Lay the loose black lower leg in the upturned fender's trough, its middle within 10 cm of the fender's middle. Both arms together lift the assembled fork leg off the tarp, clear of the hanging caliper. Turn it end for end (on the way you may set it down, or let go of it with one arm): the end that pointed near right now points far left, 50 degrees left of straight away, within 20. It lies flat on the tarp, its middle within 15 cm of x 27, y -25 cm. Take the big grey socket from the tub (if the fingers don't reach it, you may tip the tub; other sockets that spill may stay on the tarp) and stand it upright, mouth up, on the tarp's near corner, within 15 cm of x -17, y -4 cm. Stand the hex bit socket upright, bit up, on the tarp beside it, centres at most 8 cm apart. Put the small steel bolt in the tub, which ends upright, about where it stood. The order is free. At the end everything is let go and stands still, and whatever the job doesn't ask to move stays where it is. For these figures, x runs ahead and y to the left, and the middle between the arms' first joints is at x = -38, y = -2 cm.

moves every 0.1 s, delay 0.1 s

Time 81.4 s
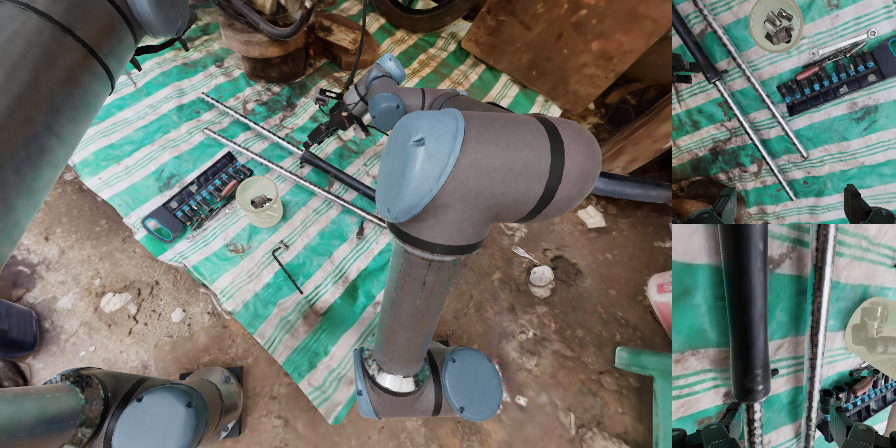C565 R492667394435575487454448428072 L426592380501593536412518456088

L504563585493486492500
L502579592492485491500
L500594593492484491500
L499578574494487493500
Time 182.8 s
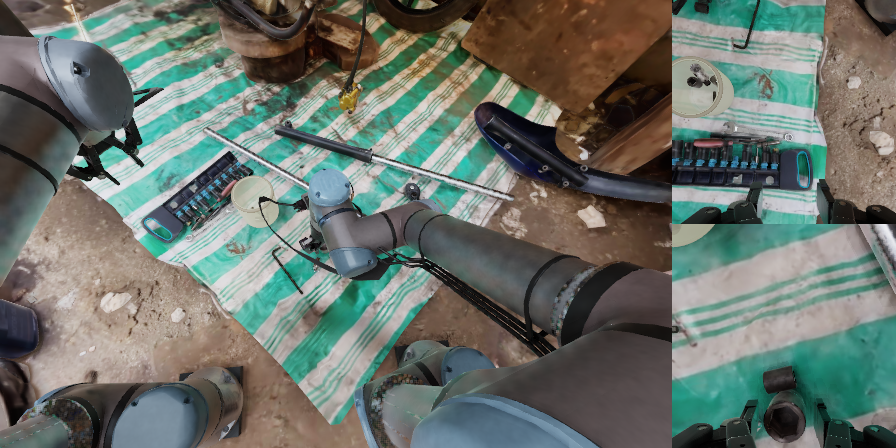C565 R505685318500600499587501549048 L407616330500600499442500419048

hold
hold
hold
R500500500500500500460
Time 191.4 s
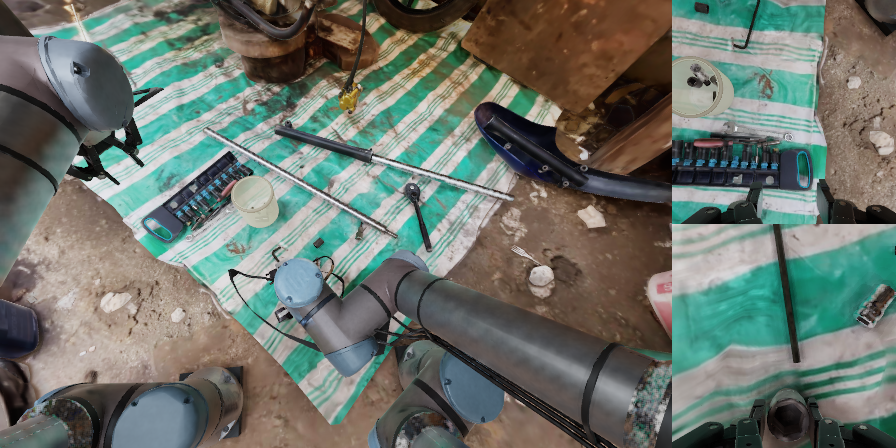C565 R493685276500600500588500548042 L407616330500600499442500419048

hold
R500489500
R500479500
R504460506
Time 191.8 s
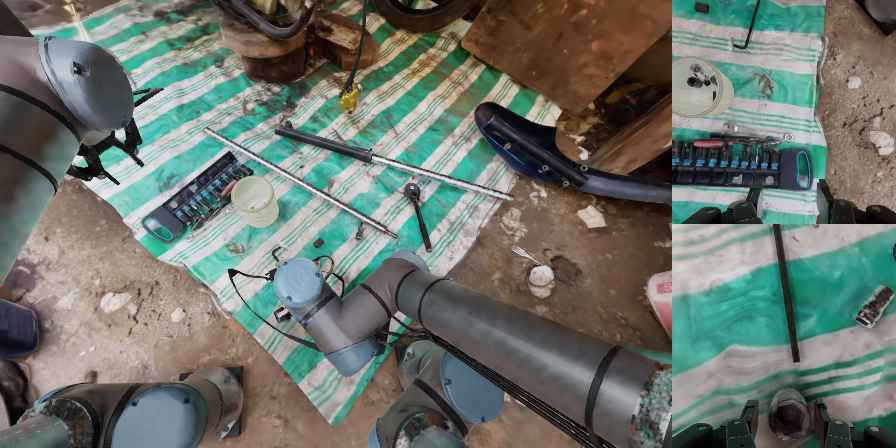C565 R493684276500600500588500548048 L407616330500600499442500419048

R507445511
R510450515500500500494
R512460517500500500494
R513472518500500500494
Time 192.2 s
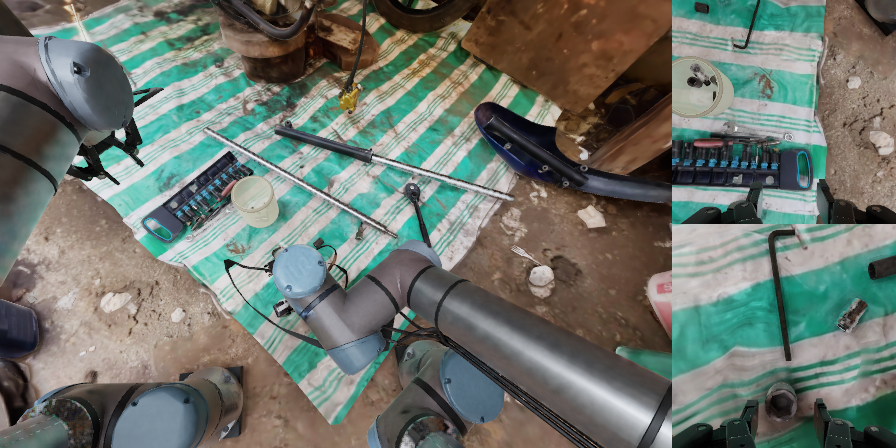C565 R494673278500600500588500548048 L407616330500600499442500419048

R513481518
R513485518
R512488518
R512489518
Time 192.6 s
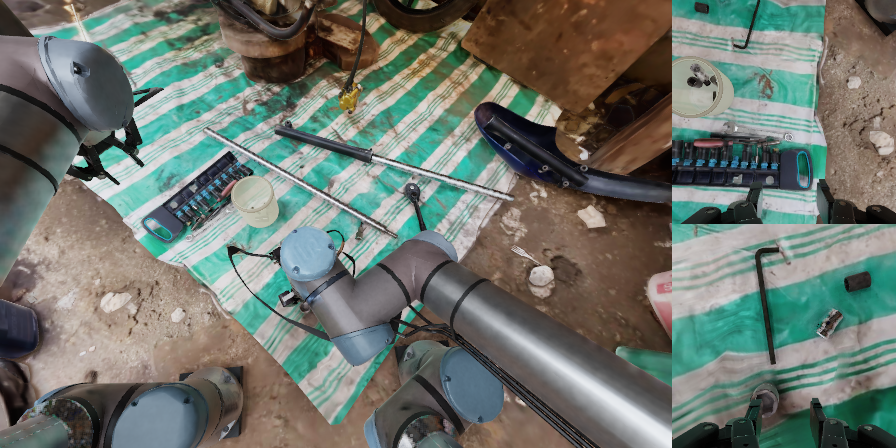C565 R498667283500600500588500548042 L407616330500600499442500419048

R510491516
R510492515
R509493513
R508493512
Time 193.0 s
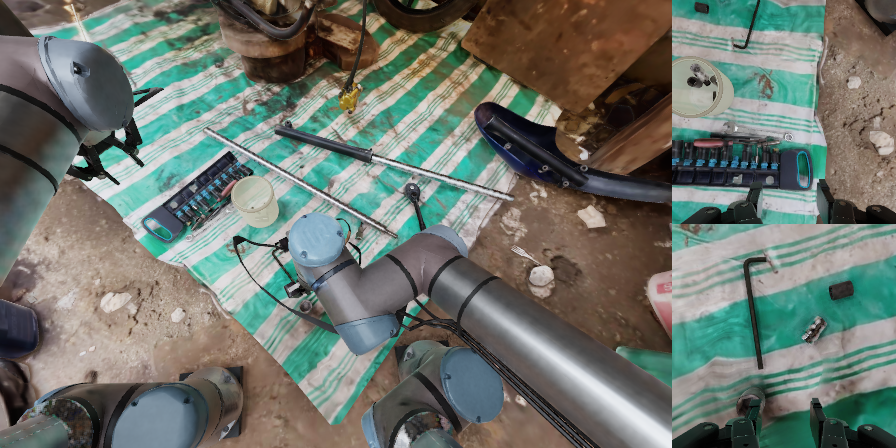C565 R500665287500600500588500548042 L407616330500600499442500419048

R508494511
R507494511
R506495510
R506495509
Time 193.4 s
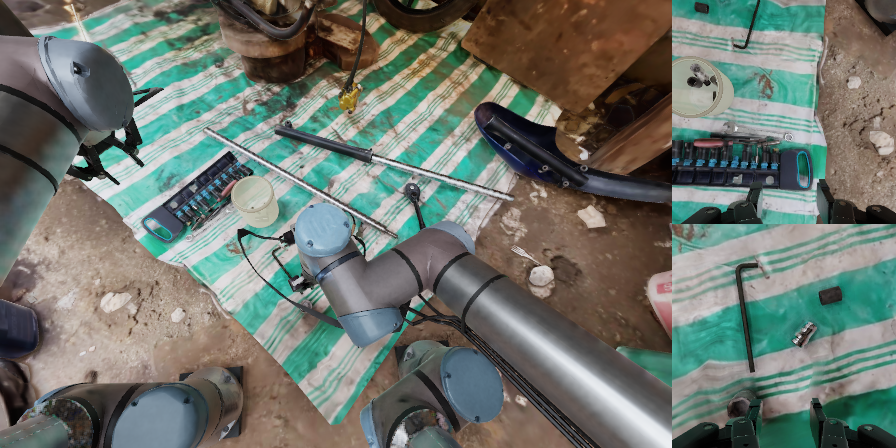C565 R502663289500600500588500548042 L407616330500600499442500419048

R505496508
R505496507
R504497507
R504497506
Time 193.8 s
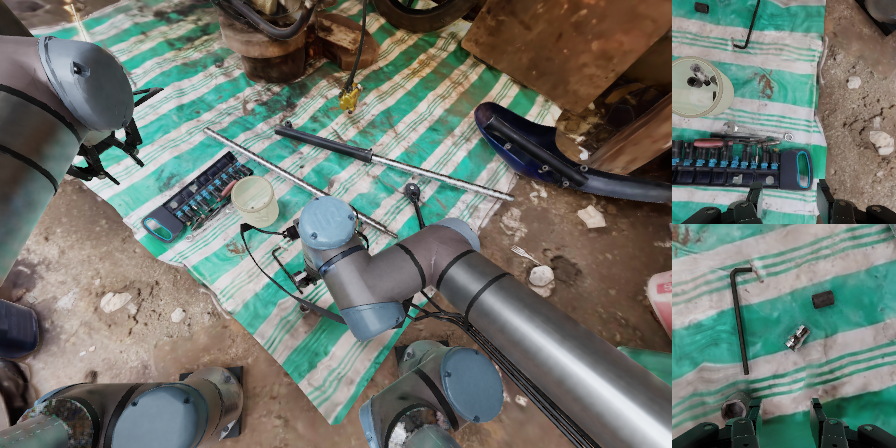C565 R504662291500600500588500548042 L407616330500600499442500419048

R503497506
R503498505
R503498504
R502498504
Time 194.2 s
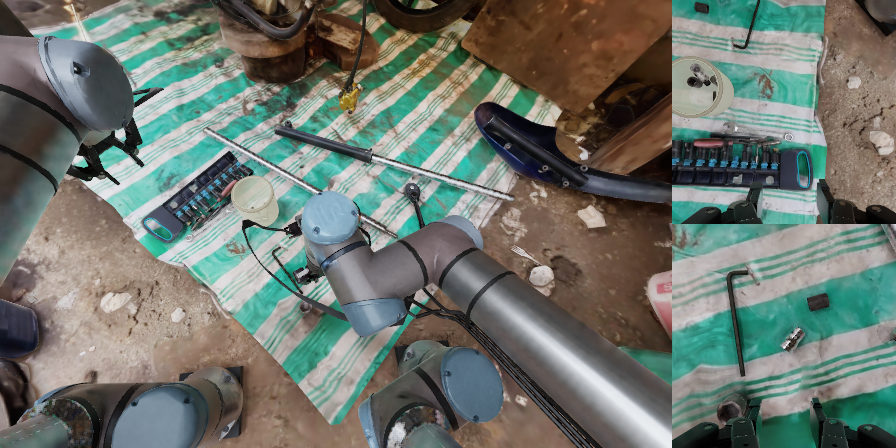C565 R505661293500600500588500548042 L407616330500600499442500419048

R502499503
R502499503
R502499503
R502499503
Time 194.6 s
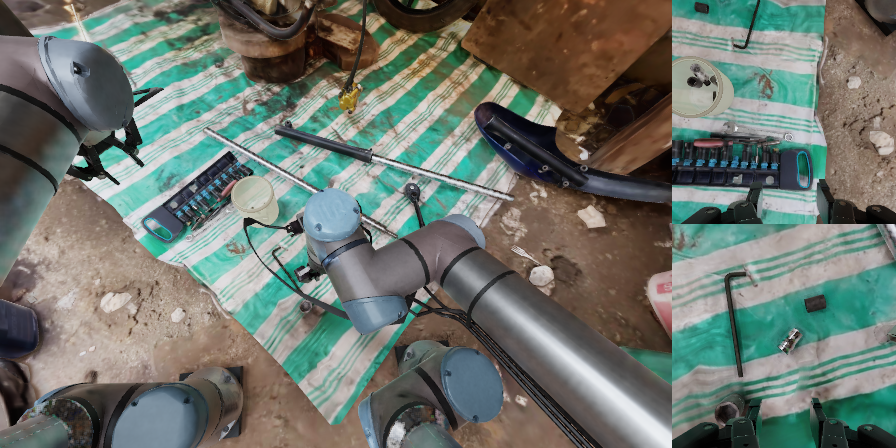C565 R505661294500600500588500548042 L407616330500600499442500419048

R502499504
R502499504
R502499504
R502499503
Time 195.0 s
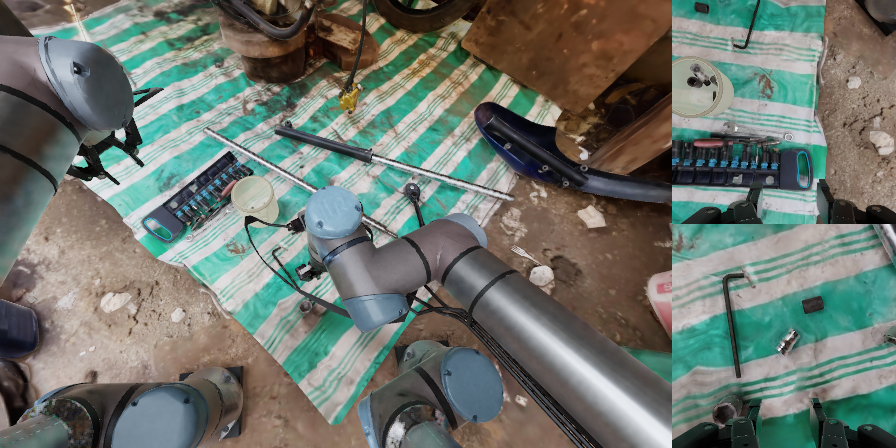C565 R506660294500600500588500548042 L407616330500600499442500419048

R502499503
R501499502
R501499502
hold
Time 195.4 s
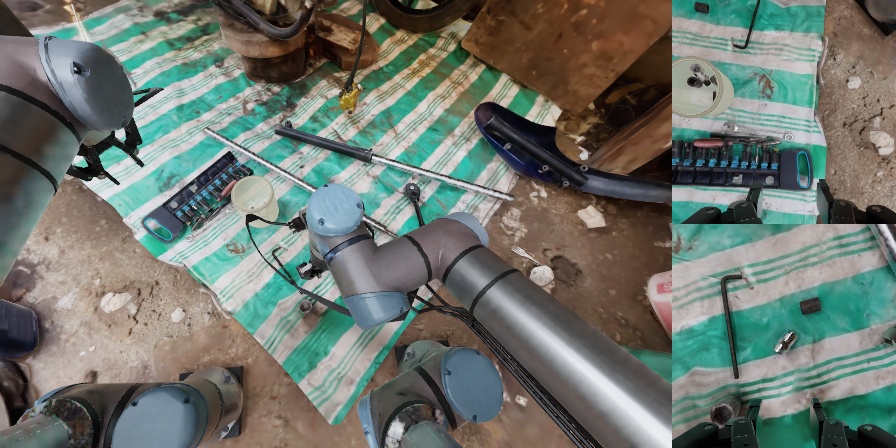C565 R506660295500600500588500548042 L407616330500600499442500419048

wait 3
R503503508499505500500
R513509528495518500500
R528519554489535499500
R547529578484552498500
R564538591480563498500
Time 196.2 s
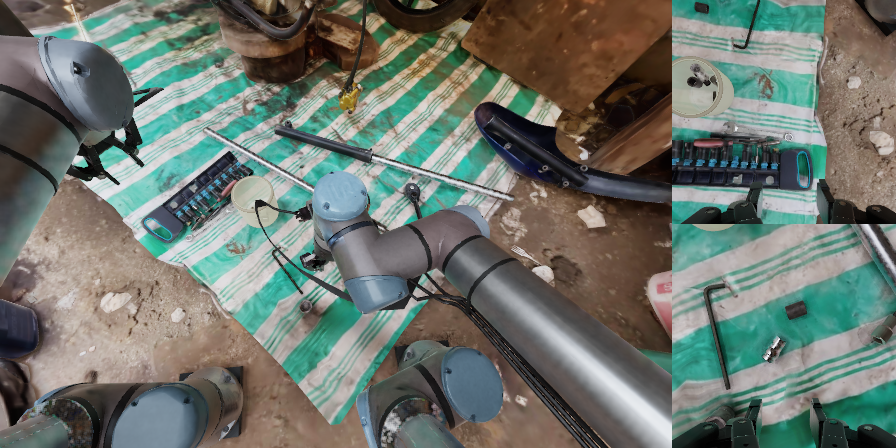C565 R509662301500600497593501536042 L407616330500600499442500419048

R572541590479565498500
R565537573482555498500
R548527550488538499500
R531517529492523499500
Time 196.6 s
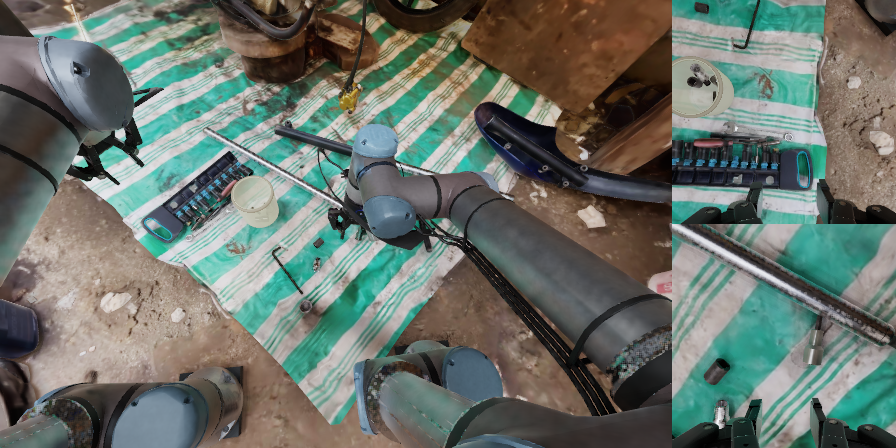C565 R524670322496598481599502487042 L407616330500600499442500419048

R517509515496512499500
R508505507498506500500
R504503503499503500500
R501502501
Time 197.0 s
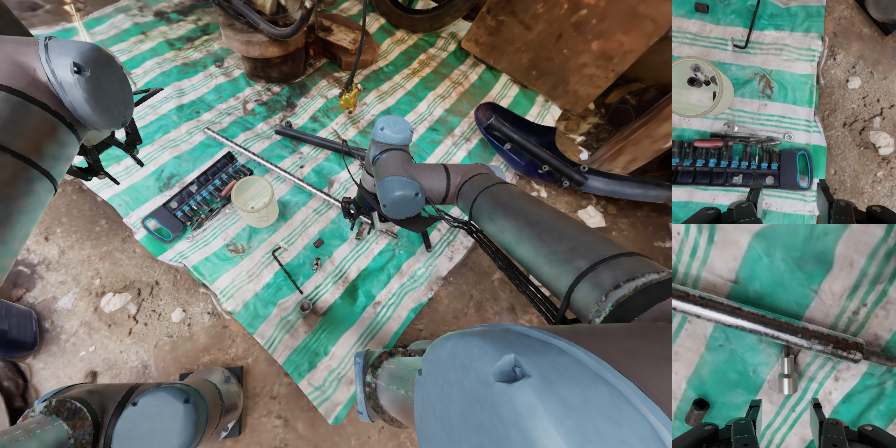C565 R530673327493597478596500472042 L407616330500600499442500419048

hold
hold
hold
hold
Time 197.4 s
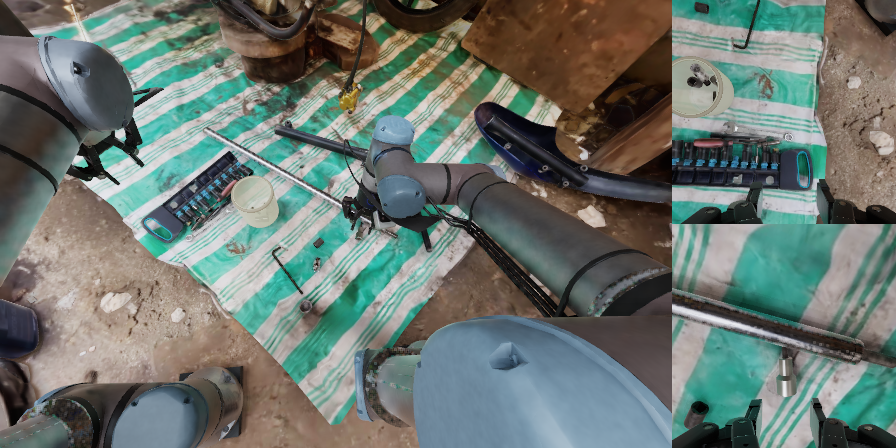C565 R530674327493597477596500471042 L407616330500600499442500419048

hold
R500512501
R501535503
R501548503
R501542502
R501530501
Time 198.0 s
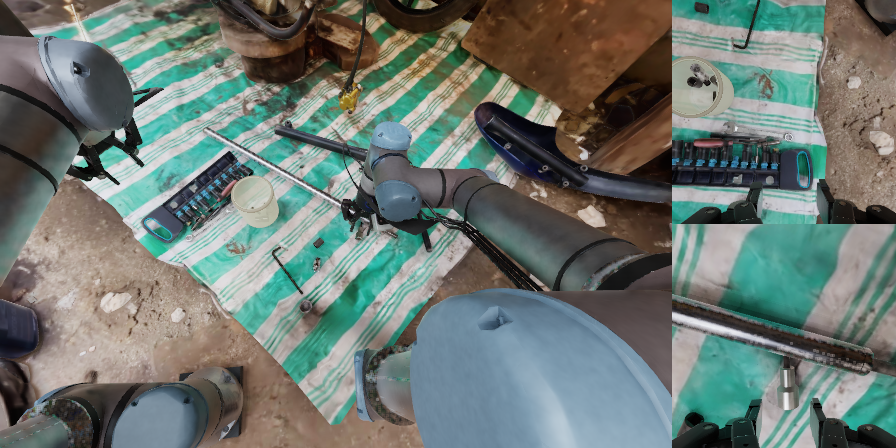C565 R530680328493597478596500471042 L407616330500600499442500419048

R501517500
R501509500
R501505500
R501502499
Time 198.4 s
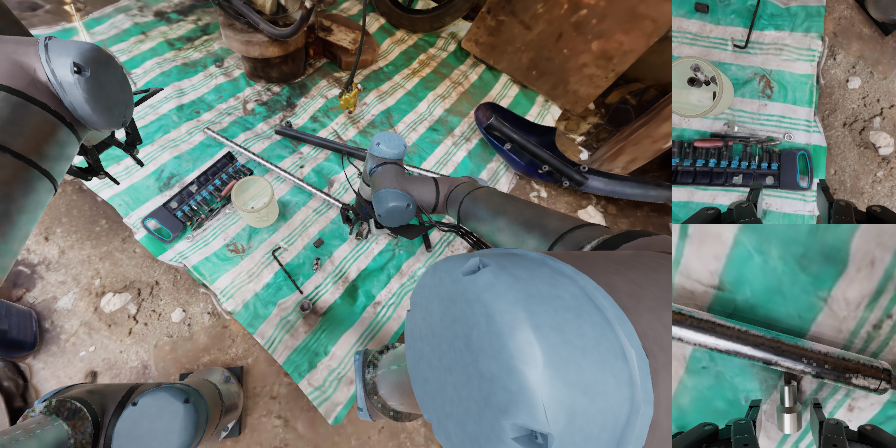C565 R530685328493597478596500471042 L407616330500600499442500419048

hold
hold
hold
hold
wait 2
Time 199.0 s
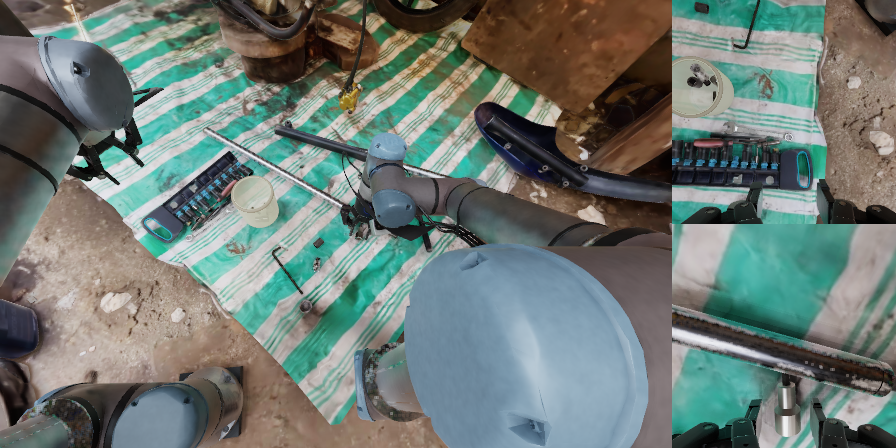C565 R531686328493597477596500471042 L407616330500600499442500419048

R500499501500500500460
R500500501500500500460
R500500501500500500460
hold
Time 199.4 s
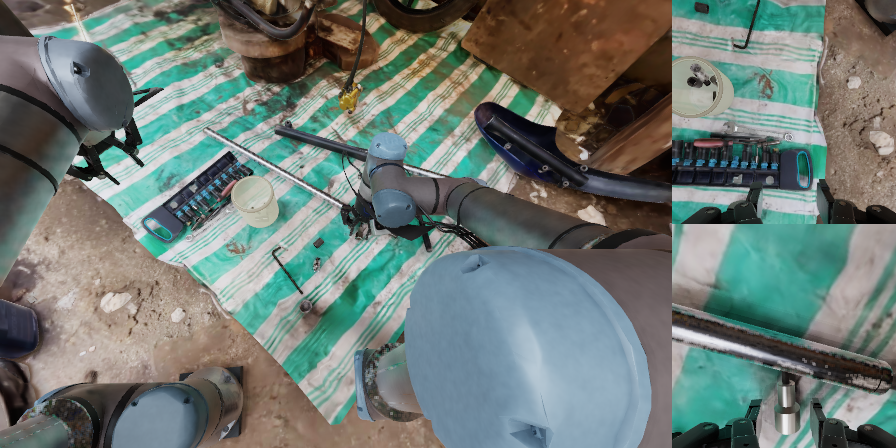C565 R531686328493597477596500471035 L407616330500600499442500419048

R500500501500500500472
R500501500500500500479
R500501500500500500479
R500501500500500500479
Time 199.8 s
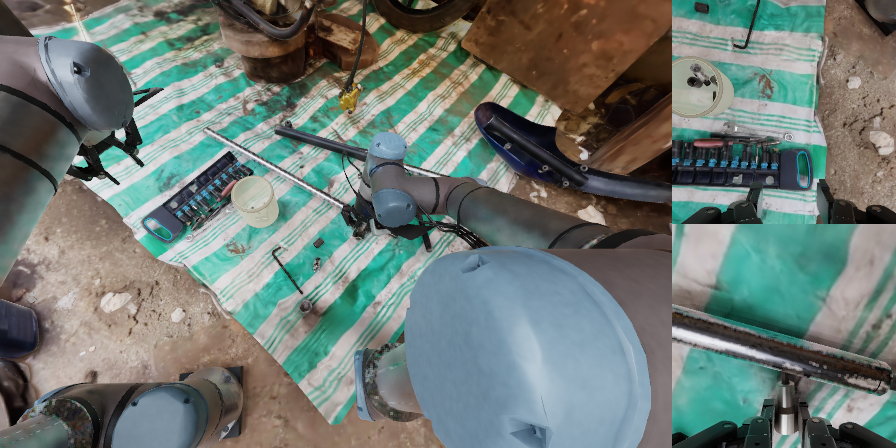C565 R531686328493597477596500471021 L407616330500600499442500419048

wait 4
R499500498
R499500496
R497499491
R496498487
R495497484
R495496484
R496497487
R496498488501500500490
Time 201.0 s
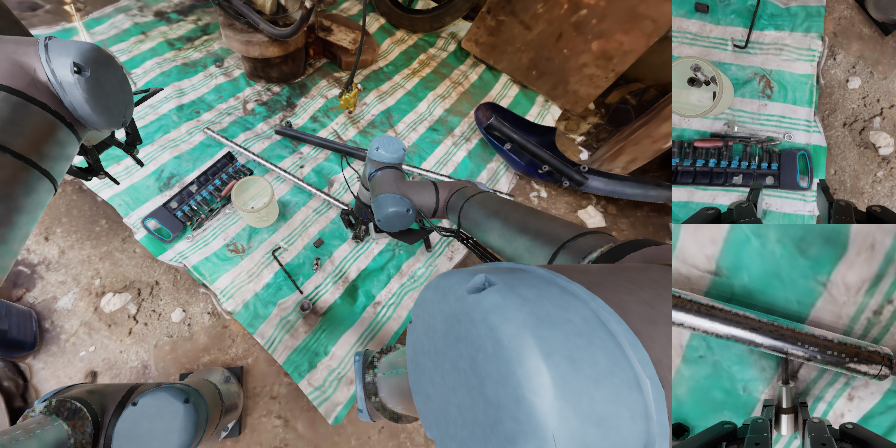C565 R530685325493597477596500471021 L407616330500600499442500419048

R497499488502500499490
R497499489503500499490
R497499489504500499490
R497499490504500499490
